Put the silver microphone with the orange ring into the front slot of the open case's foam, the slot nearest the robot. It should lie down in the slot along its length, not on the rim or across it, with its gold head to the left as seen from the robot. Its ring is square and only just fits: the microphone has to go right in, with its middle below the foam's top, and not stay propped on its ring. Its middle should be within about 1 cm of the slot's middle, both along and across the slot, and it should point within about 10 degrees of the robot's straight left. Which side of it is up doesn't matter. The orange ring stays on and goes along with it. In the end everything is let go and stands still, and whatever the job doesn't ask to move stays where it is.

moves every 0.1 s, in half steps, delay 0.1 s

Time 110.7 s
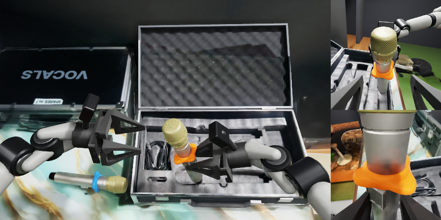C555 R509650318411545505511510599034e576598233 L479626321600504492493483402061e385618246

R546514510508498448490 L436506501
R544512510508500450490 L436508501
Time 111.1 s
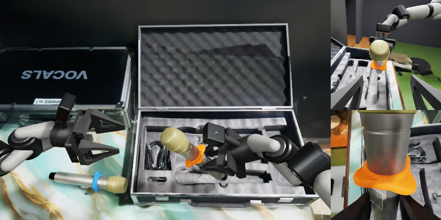C555 R517654319430571507512503599034e576591233 L469625321600504492492483402061e381615243

R547512512508498448490 L434514491
R541510512508498450490 L436514491
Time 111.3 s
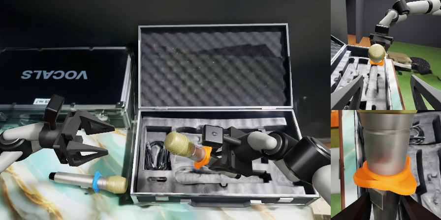C555 R525657320449585508513498599034e575587233 L462626320600503492492483402061e378613240

R537508512508498450490 L435516487
R537508512508498450490 L437518485
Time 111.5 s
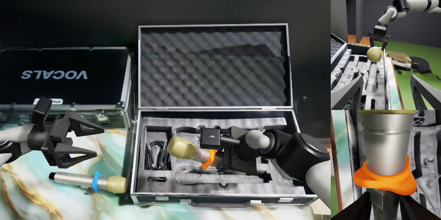C555 R529658321465593510512493599034e574585235 L456626319600503492492484402061e376611238

R537514512506498450490 L437520483
R535522510506498450490 L439518481
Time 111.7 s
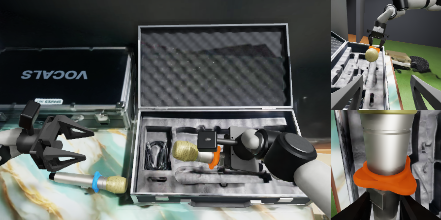C555 R534660323483598513510489599034e573584236 L451627317600503492492483402061e374609235

R522534509504498456490 L443518485
R514544505502498462490 L449516486
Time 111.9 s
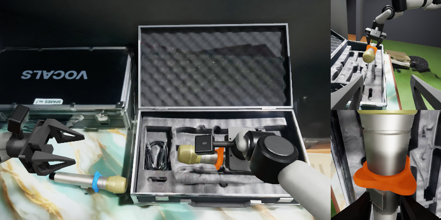C555 R536662323495599514508486599034e571584238 L447628316600503492493483402061e373608234

R504548504503498472490 L461514488
R504548502503500478490 L467512489
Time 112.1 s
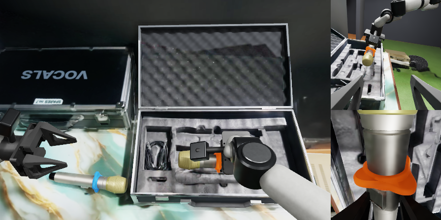C555 R537669323509598515504485599034e568587242 L442629314600504492493483402061e371606232

R502536504501500484490 L478510493
R502528504502500490490 L482508497
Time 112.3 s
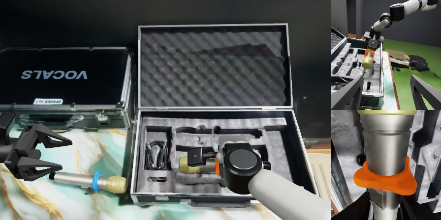C555 R537673323515598515503484599034e567588244 L440629314600504492493483402061e371605231

R502516502 L490506496
R504508500 L492504498
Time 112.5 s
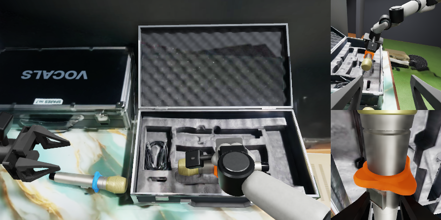C555 R537674323516598515503484599034e566589245 L439630314600504492493483402061e371605231

R504504500 L494504498
R504504500 L494504498
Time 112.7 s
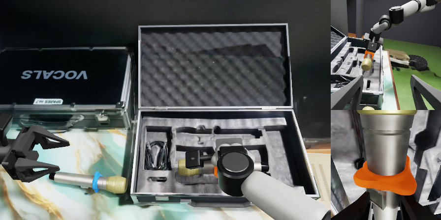C555 R537674323516597515503484599034e566590245 L439630313600504492493483402061e371605231

R504504500 L494504498
R504504500 L496504498
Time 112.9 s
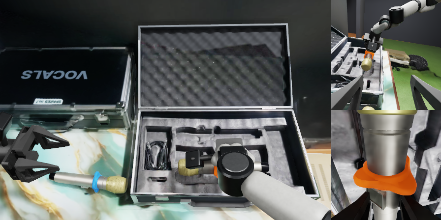C555 R537674323516597516503484599034e566590245 L439630313600504492493483402061e371605231

R502504500 L496502500
hold
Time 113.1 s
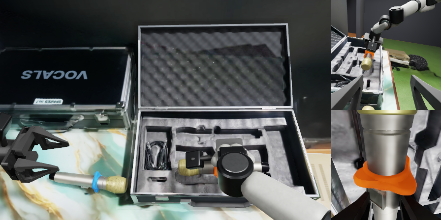C555 R537674323517597516503484599034e566590245 L439630313600504492493483402061e371605231

hold
hold
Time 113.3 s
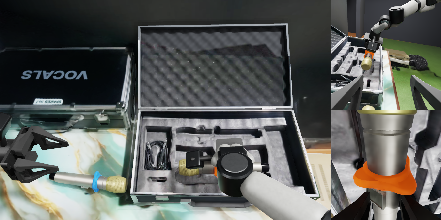C555 R537674323517597516503484599034e566590245 L438630313600504492493483402061e371605231

hold
R502504498
R502508496
R502512496502498498490
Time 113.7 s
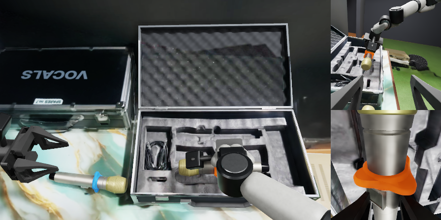C555 R537675323517597516503483599034e566590245 L438630313600504492493483402061e371605231

R502512496
R500512494
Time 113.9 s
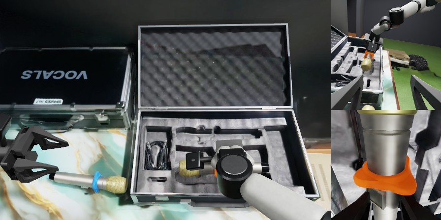C555 R538676323518597517502483598034e566591245 L438630313600504492493483402061e371605231

R500508494
R500506498
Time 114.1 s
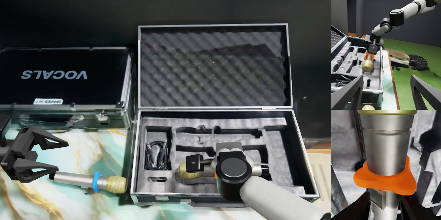C555 R538678322518597516502483599034e566591245 L438630313600504492493483402061e371605231

R502508498
R500510496
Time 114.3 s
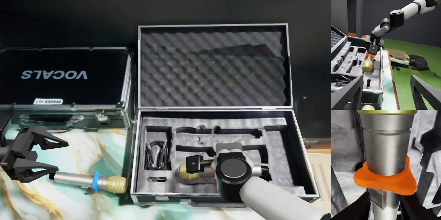C555 R538678322518597517502483598034e566591245 L438630313600504492493483402061e371605231

R498512496
R500508498
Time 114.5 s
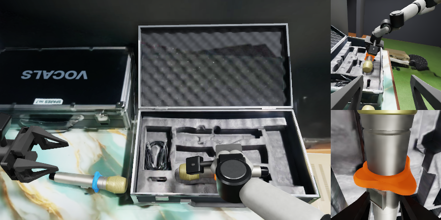C555 R538679322518597517502483598034e566592245 L438630313600504492493483402061e371605231

R498504496
R500502494
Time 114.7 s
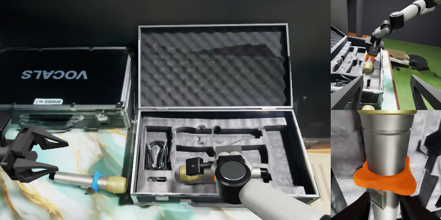C555 R538680321518597517502483598034e566592245 L438630313600504492493483402061e371605231

R500500492
R500500490
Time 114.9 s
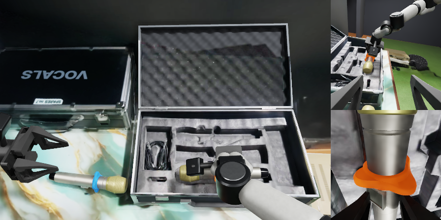C555 R538680321518597517502483598034e566592245 L438630313600504492493483402061e371605231

R500504492496500502490
R500508496492500502490
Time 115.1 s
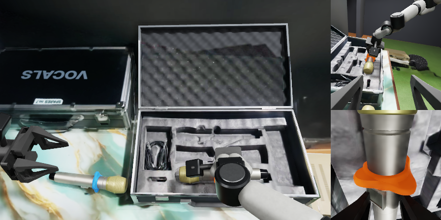C555 R538680321518597517502483598034e566592244 L438630313600504492493483402061e371605231

R500510498486502503490
R498510500482502503490
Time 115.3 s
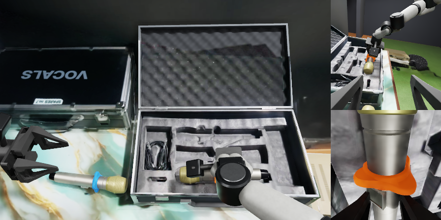C555 R538681321518597515502485599034e566593245 L438630313600504492493483402061e371605231

R492510502482500503490
R492508502484500503490
